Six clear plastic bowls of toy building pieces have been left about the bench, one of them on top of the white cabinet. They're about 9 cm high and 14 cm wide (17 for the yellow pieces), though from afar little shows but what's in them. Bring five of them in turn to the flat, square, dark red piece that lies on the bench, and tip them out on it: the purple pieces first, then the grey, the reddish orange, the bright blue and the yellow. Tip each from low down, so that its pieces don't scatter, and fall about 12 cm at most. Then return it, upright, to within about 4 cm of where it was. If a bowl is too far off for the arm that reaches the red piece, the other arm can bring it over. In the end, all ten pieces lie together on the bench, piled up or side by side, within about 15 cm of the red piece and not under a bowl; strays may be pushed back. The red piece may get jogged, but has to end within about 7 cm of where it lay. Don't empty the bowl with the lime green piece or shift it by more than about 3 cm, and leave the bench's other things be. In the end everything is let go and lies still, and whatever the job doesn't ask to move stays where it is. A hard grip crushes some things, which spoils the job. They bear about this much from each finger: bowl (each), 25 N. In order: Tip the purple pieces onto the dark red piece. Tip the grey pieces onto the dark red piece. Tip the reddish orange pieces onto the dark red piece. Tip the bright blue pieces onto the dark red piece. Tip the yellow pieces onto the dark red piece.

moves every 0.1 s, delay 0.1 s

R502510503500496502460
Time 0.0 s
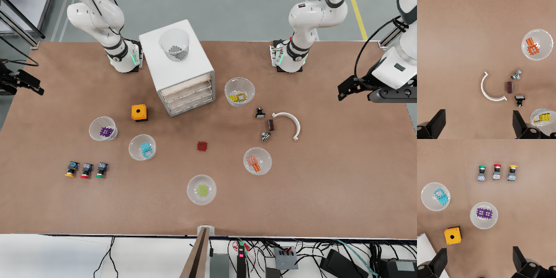C572 R348639338500600501400500501089e356592454 L612644337503600500400503500089e618593454

R504520507501492503460
R506533511501487505460
R507541515501483507462
R507536517500484507477
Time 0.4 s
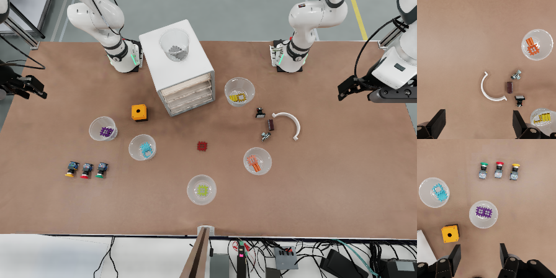C572 R349645338498600503400498494052e357592454 L612644337503600500400503500089e618593454

R507536521499483507488
R507536523499483508500
R506536524498482508500
R506539524499482508500
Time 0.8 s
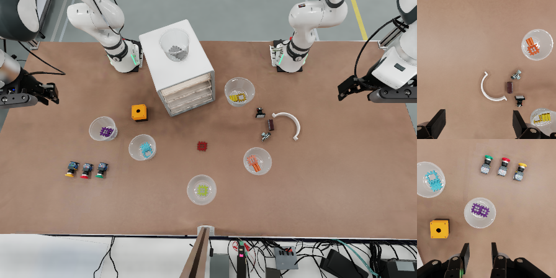C572 R351656340493600505402494480034e357592456 L612644337503600500400503500089e618593454

R506541524499482507500
R506542524499482507500
R504528519498486505500
R504528519498486506500
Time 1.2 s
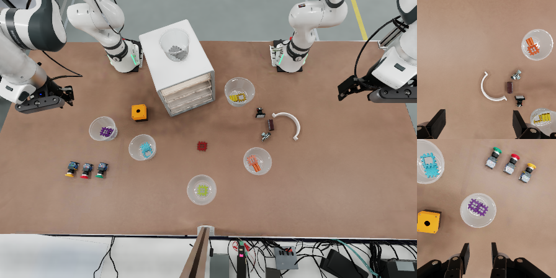C572 R353672345485599504408488463034e358591461 L612644337503600500400503500089e618593454

R504529518498486506500
R505535519498484507500
R504526516498487505500
R504528517498487505500
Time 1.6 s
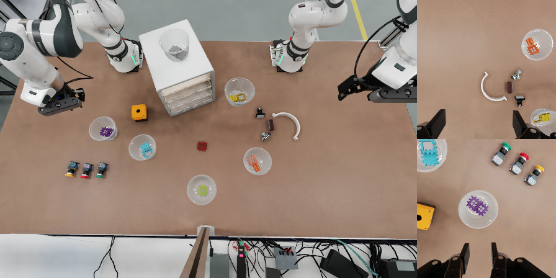C572 R355682348480598503414484452034e358591463 L612644337503600500400503500089e618593454

R503529517498486505500
R504534517498484506500
R504525515498488505500
R504526516498488505500
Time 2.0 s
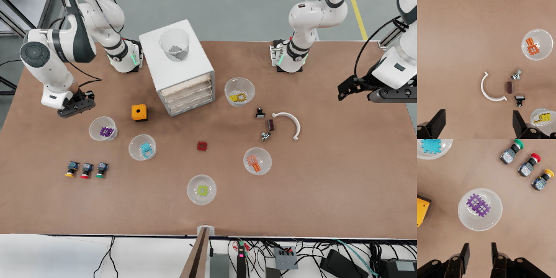C572 R356694351476597501421481442034e358591464 L612644337503600500400503500089e618593454

R504528515499487505500
R505534515499485505500
R504525513499488504500
R505528512499488504500
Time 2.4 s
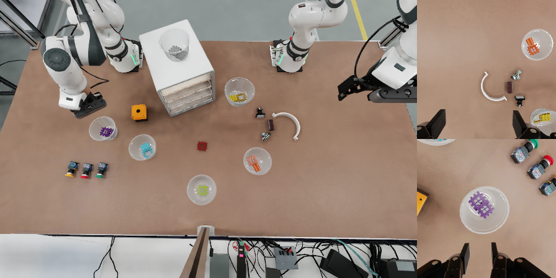C572 R357704355472596499428478434034e359591464 L612644337503600500400503500089e618593454

R505532510499487505500
R506539510499485505500
R506531508500488504500
R506532507500490503500
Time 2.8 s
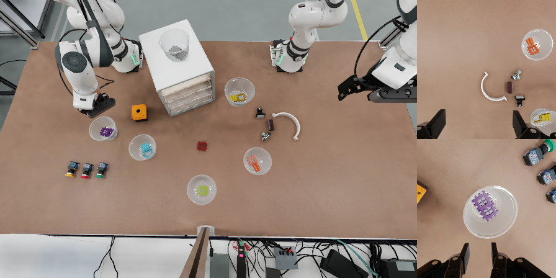C572 R358714358468595496438475426034e359591463 L612644337503600500400503500089e618593454

R506529504500491503500
R506529503499491504500
R506527504499492503500
R505522503499494503500
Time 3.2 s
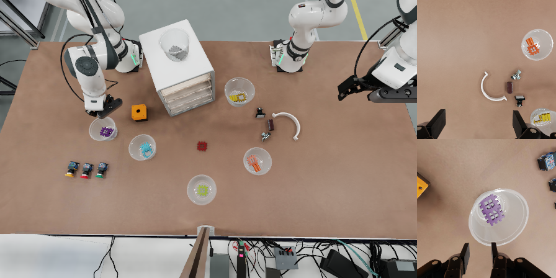C572 R359722360466594494446475420034e360592460 L612644337503600500400503500089e618593454

R504518502499496502500
R504514501499497502500
R504512501498497502500
R504511501498497502500
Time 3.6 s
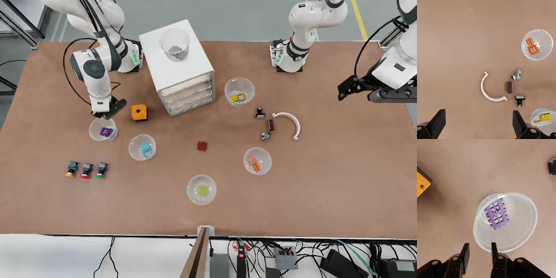C572 R360728361464593493451475417034e360592456 L612644337503600500400503500089e618593454

R504511501498498501500
R503511502498498501500
R503510501
R502508501
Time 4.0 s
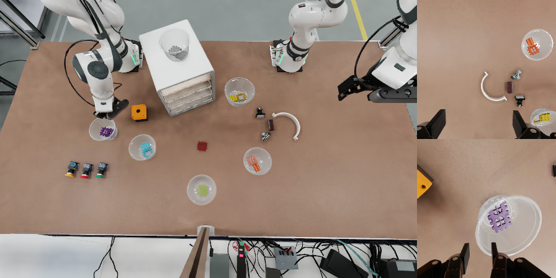C572 R360730361464593492453474415034e361592455 L612644337503600500400503500089e618593454

R502505500
R502503499
R502502499
R502501499
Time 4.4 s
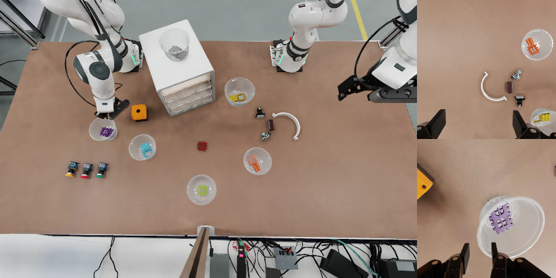C572 R360732362464593492454474415034e361592453 L612644337503600500400503500089e618593454

R501501500
hold
hold
hold
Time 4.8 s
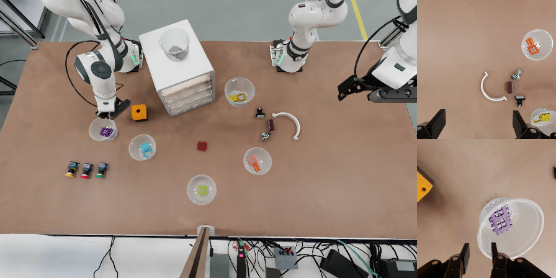C572 R361732362463592490454473416034e361592453 L612644337503600500400503500089e618593454

hold
hold
hold
hold
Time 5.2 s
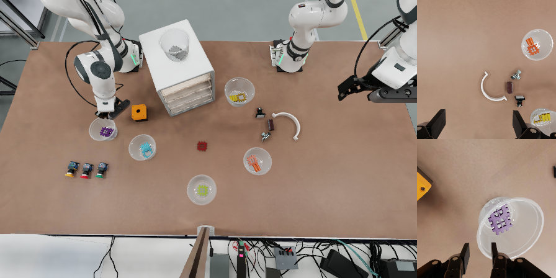C572 R361732362463592490454473416034e361592453 L612644337503600500400503500089e618593454

R496512499
R491523499
R487536498
R485544498
R486543496
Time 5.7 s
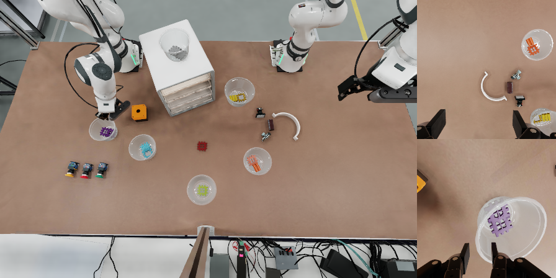C572 R358737361463592488455471416034e361593449 L612644337503600500400503500089e618593454

R487538495
R489528493
R490521490
R493512490500500501473
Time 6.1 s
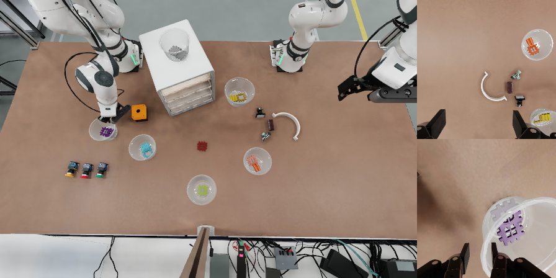C572 R355748362464593490454473415034e360596439 L612644337503600500400503500089e618593454

R494507491500500501473
R495503492500500501475
R496501492500500501490
R496500493
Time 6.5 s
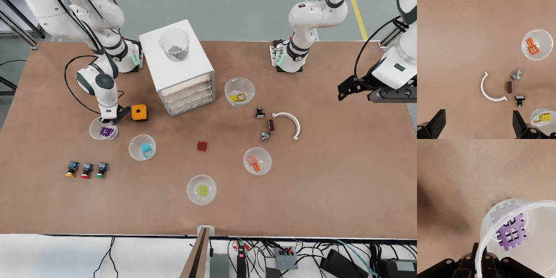C572 R354751362463593490455473415008e360597436 L612644337503600500400503500089e618593454

R496500493
R497497494
R499493496
R500483498
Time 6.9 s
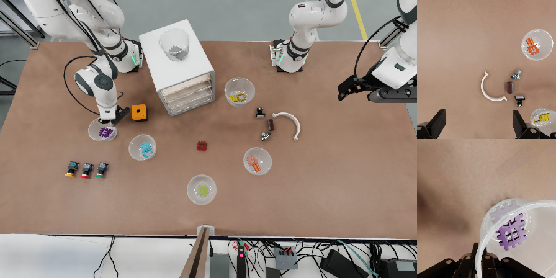C572 R353751360463592490454472416008e359597435 L612644337503600500400503500089e618593454

R501474500
R500463503
R500453505
R501458507
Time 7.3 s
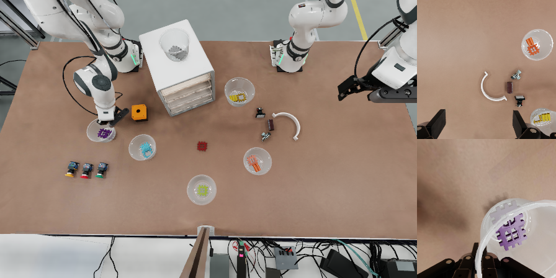C572 R353747358464593490454472416008e359596437 L612644337503600500400503500089e618593454

R503467510
R504479513
R504488516
R504491517
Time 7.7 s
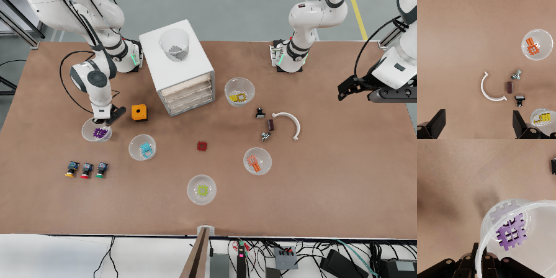C572 R353740356463592488454470416008e360594443 L612644337503600500400503500089e618593454

R504491516
R503490513
R502490508
R501491504
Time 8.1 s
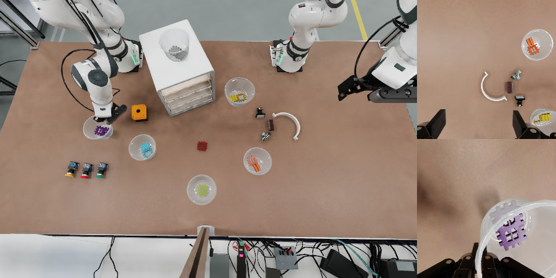C572 R353740359463592491455473415008e360594444 L612644337503600500400503500089e618593454

R500495501
hold
R500502499
R500503498
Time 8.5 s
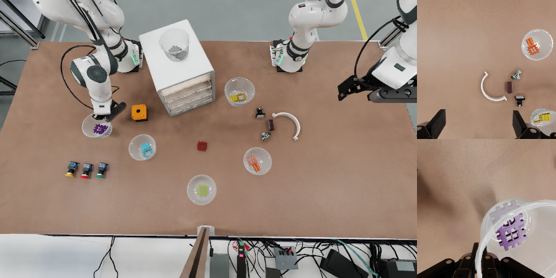C572 R353737361463592490455472415008e360593449 L612644337503600500400503500089e618593454

R500503498
R500503498
R500503498
R500503498
R500503498
R500503498
R500503498
R512496493
R523489489500498499500
R540478483500496500500
R552468479500494500500
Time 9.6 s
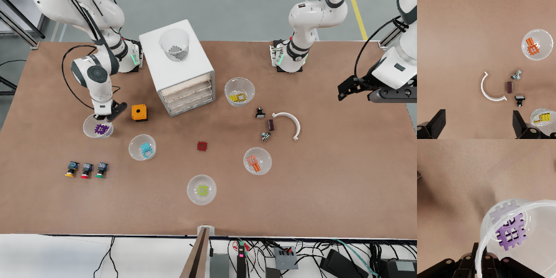C572 R355737360464593490454473415008e360593449 L612644337503600500400503500089e618593454

R560460479502494499500
R562455479503493498500
R555457483504494496500
R547462485505495494500
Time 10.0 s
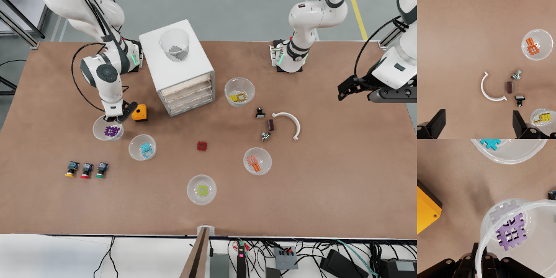C572 R375727354467594491459477412008e363593450 L612644337503600500400503500089e618593454

R540467488506495494500
R526476491505496496500
R528480491506496495500
R533484491507496493500
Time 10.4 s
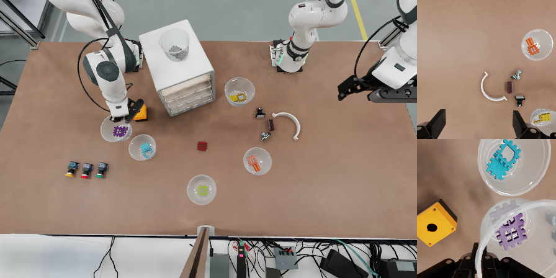C572 R387719352473596495462484409008e364593450 L612644337503600500400503500089e618593454

R541484490508496491500
R533489489507497494500
R535491488507497493500
R538493487508497492500
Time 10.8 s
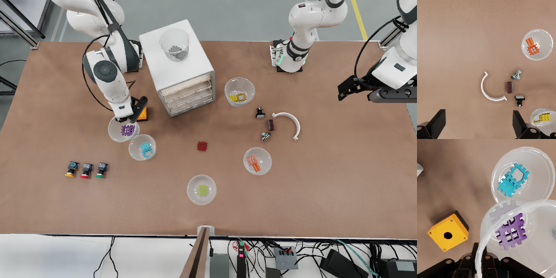C572 R397714351481598500465494407008e365593449 L612644337503600500400503500089e618593454

R543492487510496490500
R533493487508497493500
R535494487508497492500
R539495488508496491500
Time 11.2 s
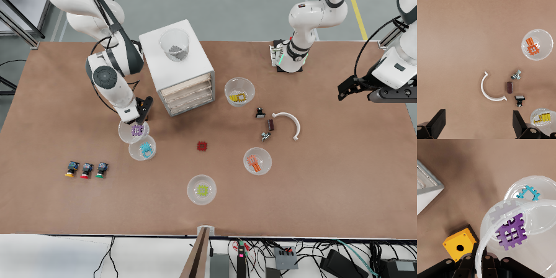C572 R410711350491599509469506405008e367595443 L612644337503600500400503500089e618593454

R544495488509496489500
R534496489507497492500
R535500488507497492500
R538503489508497491500
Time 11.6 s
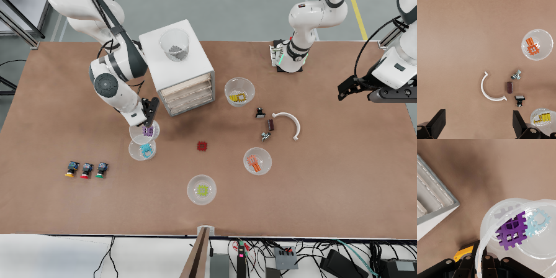C572 R422709350501599517474517405008e369597437 L612644337503600500400503500089e618593454

R544504490510496489500
R533504490507497492500
R534507489507497491500
R536509490508497489500
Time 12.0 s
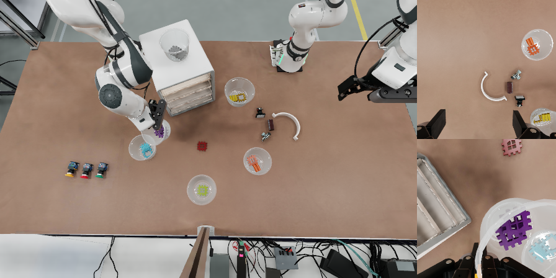C572 R434710349510596525480527406008e372601430 L612644337503600500400503500089e618593454

R542510492509497488500
R545512492510497487500
R546513492510497486500
R546514492510497486500
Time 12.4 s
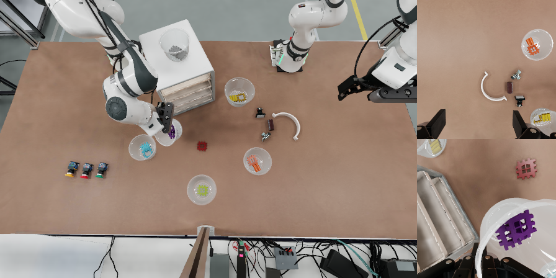C572 R446712350522591534487538408008e374605423 L612644337503600500400503500089e618593454

R545515493510497486500
R544515494510497486500
R543515495510498485500
R543516496510498485500
